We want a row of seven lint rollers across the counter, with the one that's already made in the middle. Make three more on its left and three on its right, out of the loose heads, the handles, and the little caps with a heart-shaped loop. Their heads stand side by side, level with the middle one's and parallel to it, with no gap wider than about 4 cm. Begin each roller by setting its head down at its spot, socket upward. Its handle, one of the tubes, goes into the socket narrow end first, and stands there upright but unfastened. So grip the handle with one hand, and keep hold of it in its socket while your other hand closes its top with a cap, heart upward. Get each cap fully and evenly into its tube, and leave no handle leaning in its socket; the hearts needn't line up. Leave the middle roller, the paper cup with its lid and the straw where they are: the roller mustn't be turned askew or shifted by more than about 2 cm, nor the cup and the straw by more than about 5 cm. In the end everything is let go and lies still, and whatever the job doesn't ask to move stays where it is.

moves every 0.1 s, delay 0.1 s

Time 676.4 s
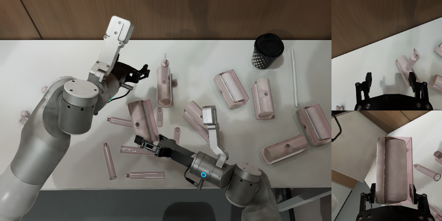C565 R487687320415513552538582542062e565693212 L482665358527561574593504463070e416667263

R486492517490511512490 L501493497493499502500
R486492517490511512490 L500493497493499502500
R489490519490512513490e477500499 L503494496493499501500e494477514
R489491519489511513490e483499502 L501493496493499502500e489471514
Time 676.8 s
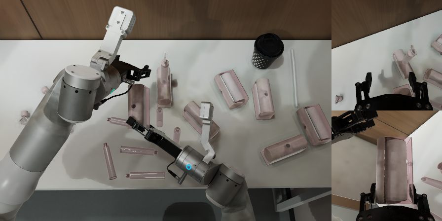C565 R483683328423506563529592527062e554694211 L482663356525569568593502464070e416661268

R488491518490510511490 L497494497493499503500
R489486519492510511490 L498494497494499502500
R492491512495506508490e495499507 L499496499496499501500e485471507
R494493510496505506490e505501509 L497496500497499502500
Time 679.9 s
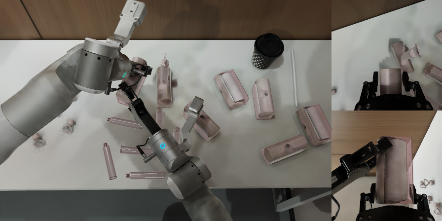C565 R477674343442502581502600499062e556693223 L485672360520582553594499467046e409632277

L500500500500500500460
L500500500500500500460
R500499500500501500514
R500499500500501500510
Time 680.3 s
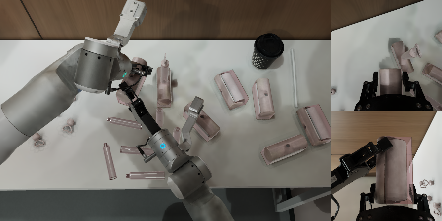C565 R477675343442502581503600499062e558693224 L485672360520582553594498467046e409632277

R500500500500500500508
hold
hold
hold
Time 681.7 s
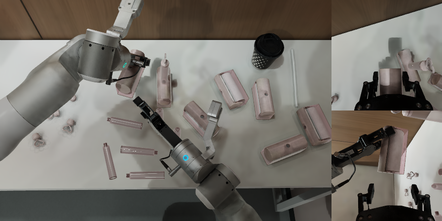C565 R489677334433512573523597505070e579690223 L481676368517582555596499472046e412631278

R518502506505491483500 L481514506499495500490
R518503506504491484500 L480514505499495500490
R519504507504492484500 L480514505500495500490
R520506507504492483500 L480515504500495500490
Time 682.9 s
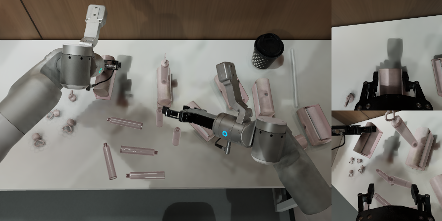C565 R509686336433555549573558535070e601671243 L460691374506582557600500490046e406636274

R521508504502492483500 L480516502499495500490
R520508502502492483500 L481517502499496500490
R521508503503492483500e512474515 L482516502500496500490
R521509502502492483500e513471516 L482517501500496500490
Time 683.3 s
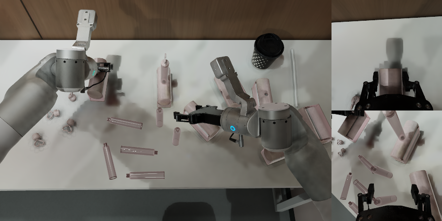C565 R517690336442570542580538546070e603664249 L454697376503582557600500496046e405638273

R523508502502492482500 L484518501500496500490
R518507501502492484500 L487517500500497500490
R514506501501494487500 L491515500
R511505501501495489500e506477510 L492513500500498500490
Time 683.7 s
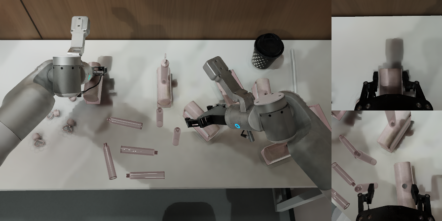C565 R525694335456581537581518556070e606655254 L449703376500582558600500500046e404640272

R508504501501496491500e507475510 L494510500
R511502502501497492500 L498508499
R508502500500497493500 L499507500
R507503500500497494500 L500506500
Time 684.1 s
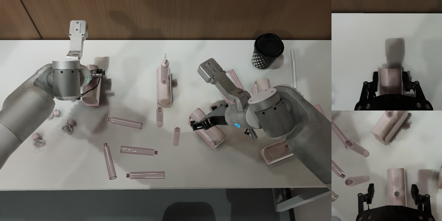C565 R529695335464586535579508561070e608648257 L447706377499582558600500501046e404642272

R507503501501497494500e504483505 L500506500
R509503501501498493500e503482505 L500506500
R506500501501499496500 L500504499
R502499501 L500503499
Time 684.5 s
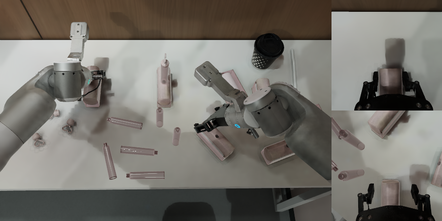C565 R532697335471589534577500564070e609643259 L447708377499582558600500501046e405642272

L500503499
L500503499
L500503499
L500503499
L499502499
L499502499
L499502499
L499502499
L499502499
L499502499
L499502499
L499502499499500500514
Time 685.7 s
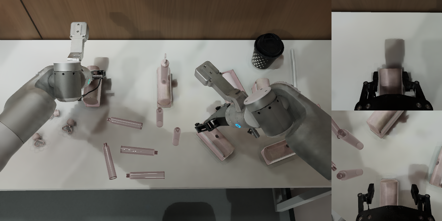C565 R532697335471589535577500564070e609643259 L447708377499581558600500502046e405642272

L499502499499500500507
L499501499
L501496501
L501496502
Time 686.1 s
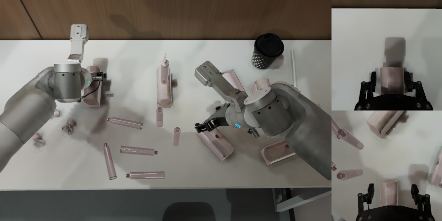C565 R532697335471589535577500564070e609643259 L447710376499582557600500501053e405643272

L501497502
R507505489 L500497501501500500517
R515511478 L500498501501500500517
R519523472499501500500 L499499501500500500511
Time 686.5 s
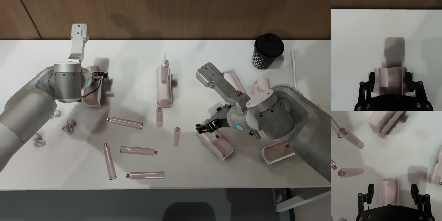C565 R533697333470589536577500564070e611642257 L447709376500582557600500501062e405643272

R517528473e519491480
R510521481e511488490
R504516495
R497517503
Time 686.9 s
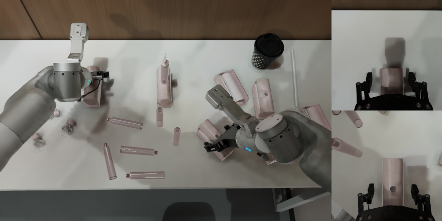C565 R538705325471589536577500564070e617640250 L447709377499582557600500501068e405642272

R498515501499500499460
R500510497498501499460
R501505498498501500460
R501504498498500500460
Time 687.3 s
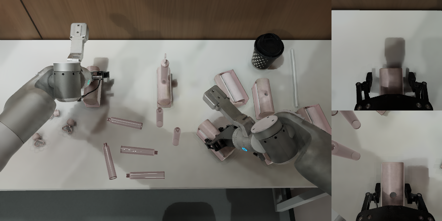C565 R537708326471589536577500563046e616641251 L447709377499582557600500501068e405642272

R501504497499500500460
R501505497499500499460
R499494501499501500490 L500487497
R498483506499503500490 L501474495
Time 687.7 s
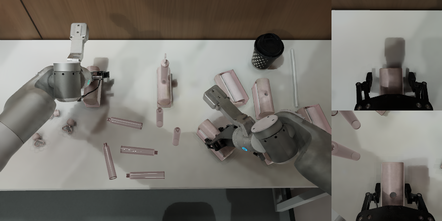C565 R537708326471589535577500563046e616640252 L447708376499582557600500501068e404642272

R492481521501507501490e490489517 L500473497
R486481535503510501490e483489525 L499481497
R487485537502511500490 L498487495
R490488524502507501490 L499491497
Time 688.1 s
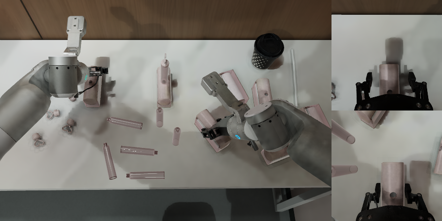C565 R535704333475589537584501554046e611639258 L447700374500582557600500501068e402640271

R490491525502507501490 L499494499
R487492533501511501490 L499495499
R483491537502513502490e473495524 L498494498
R483492536502513501490e471494523 L499494498
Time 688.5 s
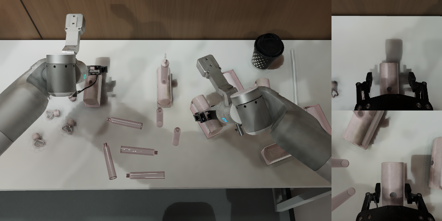C565 R529702346480589541592502540046e602639267 L447697373500582557600499501068e401639270

R484494536501514499490 L499495499
R484494530501512500490 L499496499
R484497529501512500490 L498497499
R485499530501514500490 L498497499
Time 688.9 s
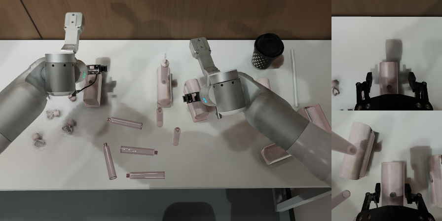C565 R524703358490589544598501522046e589639275 L447695373500582557600499501068e401638270

R485498524501512500490 L499498499
R488499519501509500490 L499498500
R490500516501508500490 L499499500
R492500514501507500490 L498499500
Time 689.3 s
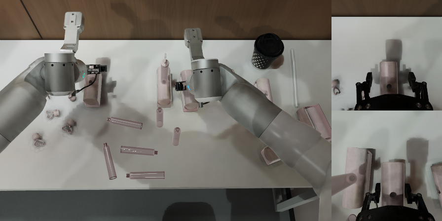C565 R520705365497589545600500507046e578640279 L447695373500582557600500501069e400638270

R493500511500506500490 L498499499
R496499507500504500490
R498499505
R500501504 L500499500
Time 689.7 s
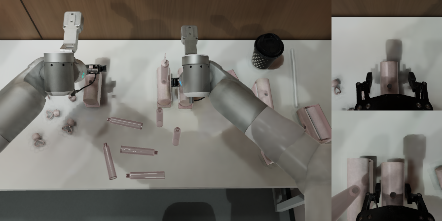C565 R518707368500590544600499502046e572641281 L447695373500582557600500501069e400638270

R499503503
R499506501
R499507500 L500499500
R500505500
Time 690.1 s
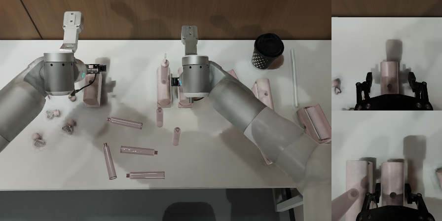C565 R518708369500589545600500502046e572641281 L447694373499582557600500501069e400638270

R500505499
R500505499
R500505499
R500505498
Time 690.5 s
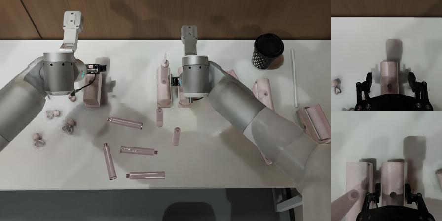C565 R518708369500589546600500502046e572641281 L447694373499582557600500501069e400638270

R500505498
R500505498
R500505498
R500505498
R500505498
R500505498
R500505498
R500505498
R500505498
R500505498499500500514
R500505498499500500507
R500505498500500501505
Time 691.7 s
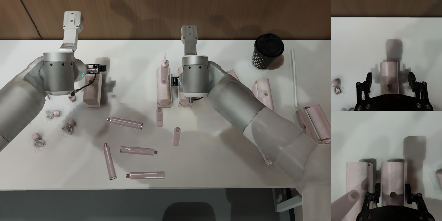C565 R518708369500589545600499501050e572641281 L447694373499582557600500501069e400638270

hold
hold
hold
R500490499
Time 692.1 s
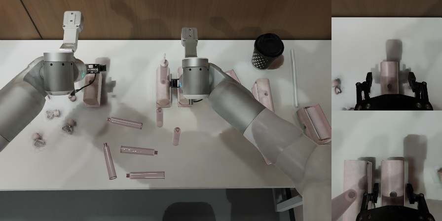C565 R518709368499589545600500502053e572641281 L447694373499582557600500501069e400638270

R500481498
R500475498
R501472499
R511478497501497500500
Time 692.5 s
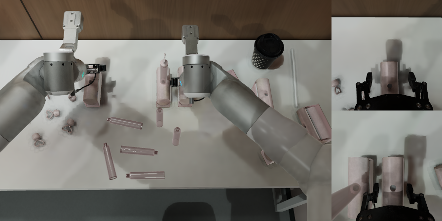C565 R518704366499590544600500501053e575640280 L447694373499582557600500501069e400638270

R521483497502494500500
R531490497502493501500
R534494496503492501500
R534497496503492500500
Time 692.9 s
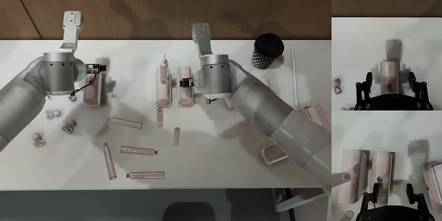C565 R526700364494589546599501510053e585638277 L447694373499582557600500501069e400638270

R532501493501492500500
R534505491501492500500
R535505491501493500500
R532506490500493500518
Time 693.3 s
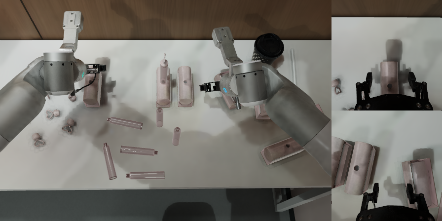C565 R542700361488587547597501523053e600637269 L447694373499582557600500501069e400638270

R527504490501494500518
R524504491501496499512
R518504492500496499500
R510503495
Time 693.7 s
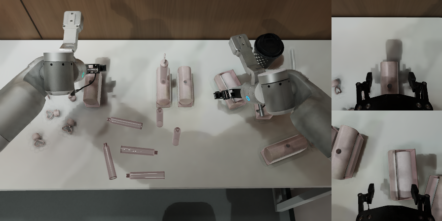C565 R550701358485587547595500530070e607636264 L447694373499582557600500501069e400638270

R509502496500498500500
R509502496e508491495
R511502496500498500500e507490495
R508496499
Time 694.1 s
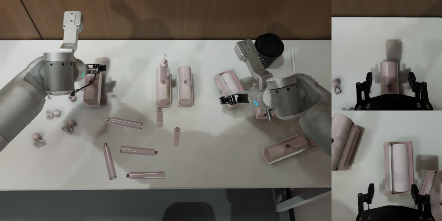C565 R554703355483587546594501533070e610635261 L447694373499582557600500501069e400638270

R507495500501499500500
R506497500501498500500
R507496500
R506496500
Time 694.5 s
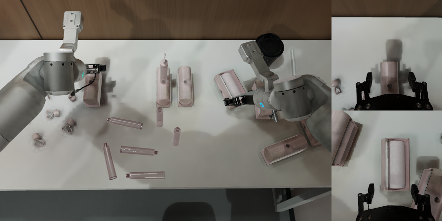C565 R557703354482587546594501535070e612634259 L447694373499582557600500501069e400638270

R502496501
R500496501
R500496501
R500496501
R500496501
R500497501
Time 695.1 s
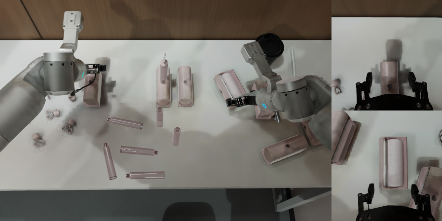C565 R557703354482587546594501535070e612633259 L447694373499582557600500501069e400638270

R500498501
hold
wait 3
R499509505
R497517510500499500500
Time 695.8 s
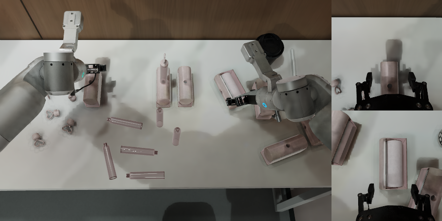C565 R558703355482587547594500535070e612633259 L447694373499582557600500501069e400638270

R494525511
R494530509
R495526507
R496521505
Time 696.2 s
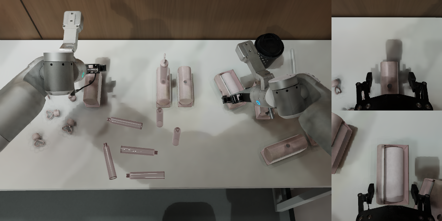C565 R556711361482586547593500536070e608636263 L447694373499582557600500501069e400638270

R498513502499500500460
R499508498499500500460
R500505498499500500460
R499506498499500500460
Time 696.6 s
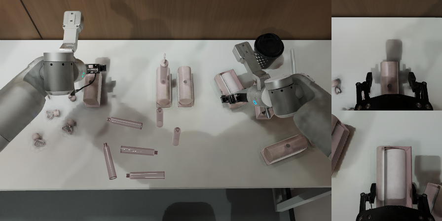C565 R555713362482587547593500536062e606637264 L447694373499582557600500501069e400638270

R500506498500500500460
R496493495500501502490 L506490496500504500500
R492481492500501504490 L512480492499508500500
R482475491501502510490 L514478493499508500500
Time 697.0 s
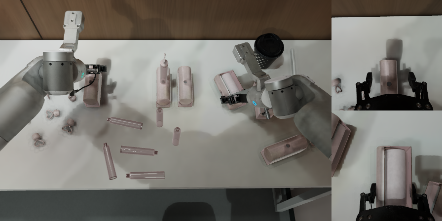C565 R554711360480586546593503535062e607637263 L449691371502583556600500496069e400636270

R475474491502504514490 L511481495499506500500
R479482491502504512490 L507488496499505500500
R479486488502504512490 L506488497500504500500
R475484487502505514490 L508488495500505500500
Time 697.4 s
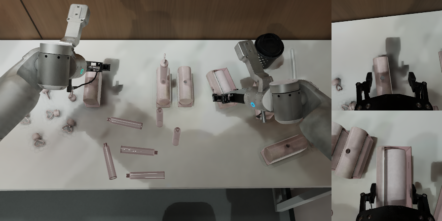C565 R545703357469581550594517531062e611637259 L452686369506584555599500489069e399634270

R478486488501503512490 L507489496500504500500
R478487488500504512490 L506489496499503500500
R474484487501505514490 L507489496499504500500
R477486487501504512490 L507489497500504500500
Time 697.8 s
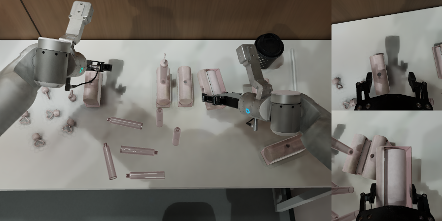C565 R534696351456571555590536525062e614639255 L455681367509584553598500483069e398631270

R478487488500504512490 L508490496500504500500
R474484487501505514490 L507489496499504500500e498487501
R476487488501504512490e501512492 L506490497499504500500e498486501
R477488487500504512490e500514493 L504490497500504501500
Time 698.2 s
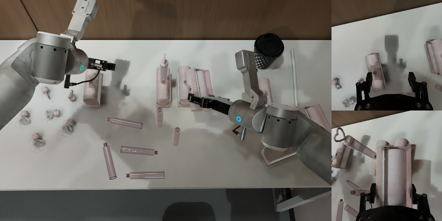C565 R525691347449563558584549521062e615641252 L457677365512585552597500478069e398629270

R473485487499506514490 L505491495499504500500
R475487487499504512490 L506492495499503500500
R474486488500504513490 L506491496500503500500
R471484489500505515490 L508489495500504500500e499485500
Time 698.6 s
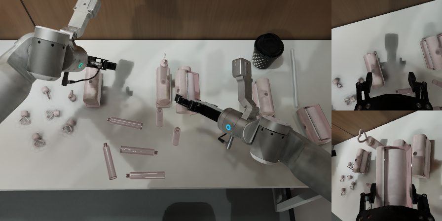C565 R516685343443553562576564515062e614646251 L459674364514585550596500473069e398625271

R473488488500503512490 L507490496499504500500e499483500
R473489491500504512490 L504490497499504501500
R469487492499506515490 L506490495499504501500
R474491492499503512490 L507493496
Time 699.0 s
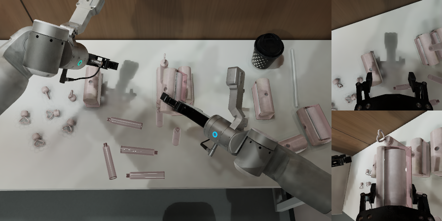C565 R503679340439540568561579509062e611652251 L461669361517586548594500467069e398620271

R474494496499504513490 L508492496500504500500
R469493501499507516490 L509491494499505500500e501484500
R475497498499504511490 L507491496499503500500e501482500
R476498502500505511490e477525500 L504491496500503501500
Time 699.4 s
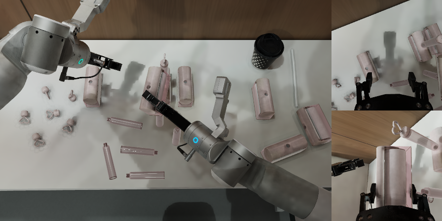C565 R492677339436530571547588505062e603660253 L464665359519586547593500463069e398617271

R471497507500508515490e468532500 L507491494499505501500
R475501502498504512490 L507494496499504501500
R477500505499505511490 L508493496499503500500e503485500
R473497509499508514490 L508493494498504500500e503481499
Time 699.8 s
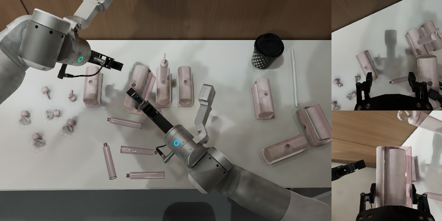C565 R483676342439518577531595502062e593669254 L466663357521587544591499458069e398613271

R474499503499505511490 L504493497500503501500
R481499504499505509490 L505496496499503501500
R483498506499506509490 L506498495499503501500
R481498504499505508490 L506498496499503501500e503486499
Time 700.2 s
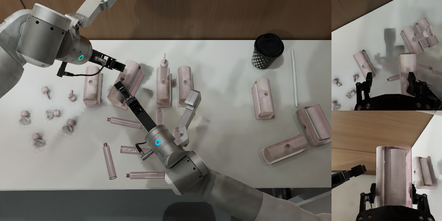C565 R473675344443510582516599499062e582675255 L468660356522588542589500454069e399608270

R486498505500504507490 L505499496e503484498
R492498503500503505490 L502498498
R495499503499503503490 L502500498500501500500
R494497503500503503490 L503501498499502500500
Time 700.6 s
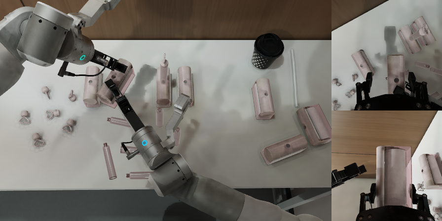C565 R468675345446507584510600499062e575678255 L469659355522588541588500453069e400605270

R494497503500502504490e487507495 L503501497e503488498
R494498503500502504490e487507494 L503500498e503485498
R495499503500503504490 L501499499500501501500
R494498503500503504490 L502500498
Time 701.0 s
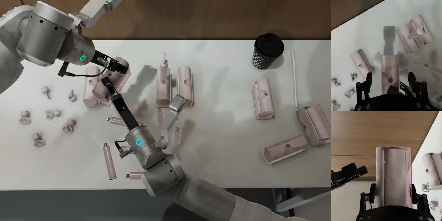C565 R466674346448504585505600499062e571680254 L470659354523589540587500452069e400602269

R496499502500502502490 L502501498
L502501499e503491499
R502500501 Le503491499
R502500501
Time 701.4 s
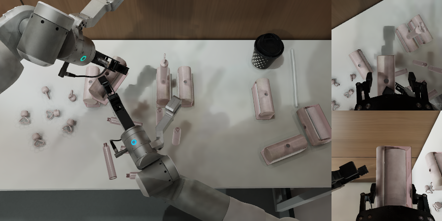C565 R464674346449502586503600499062e568680253 L470659353523589540587499451069e401600269

hold
L501502499
hold
hold
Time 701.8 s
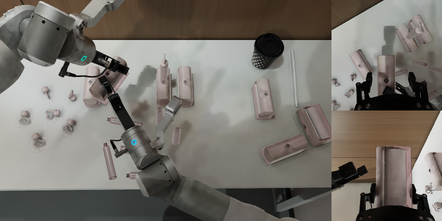C565 R464674347449502586503600499062e568680253 L470659353523589540587500451069e401599269

hold
hold
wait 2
L499509505
L499517510
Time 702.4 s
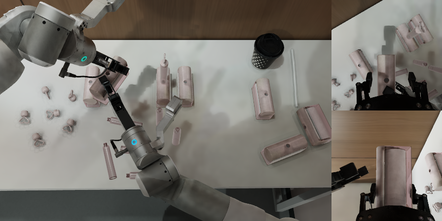C565 R464674347449502586503600499062e568680253 L470660354523589540587500450069e401600270

L500525511
L502526511
L503523508e510501507
L503518507e510496506
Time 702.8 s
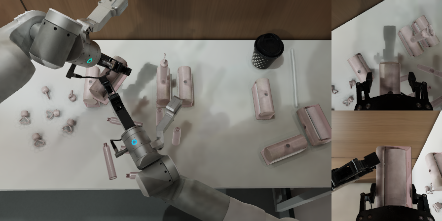C565 R464674347449502586503600499062e568680253 L471668358523589540587500450069e403603272

L500508504500500501460
L499502502500500501460
L499500501500499500460
L500500500500499500460
